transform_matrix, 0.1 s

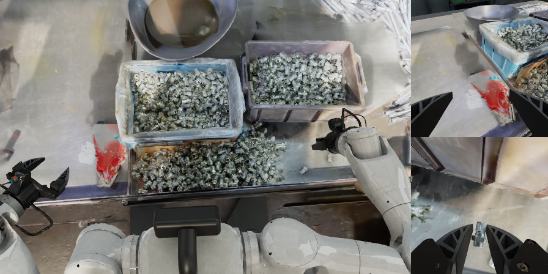R 346 -452 71, 37 9 -93, 22 -98 -1, 20. L 258 406 229, 75 -32 -58, -40 -91 -2, 90. Camera 17 -37 1169, 32 -1 -95, -4 -100 -1
right matrix: 0.905 0.216 0.367 0.346 0.195 -0.976 0.095 -0.452 0.379 -0.014 -0.925 0.071; gripper: 0.020
left matrix: 0.526 -0.405 0.748 0.258 -0.254 -0.914 -0.316 0.406 0.812 -0.023 -0.584 0.229; gripper: 0.090

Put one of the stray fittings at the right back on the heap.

right matrix: 0.903 0.225 0.367 0.343 0.186 -0.973 0.138 -0.417 0.388 -0.056 -0.920 0.076; gripper: 0.000
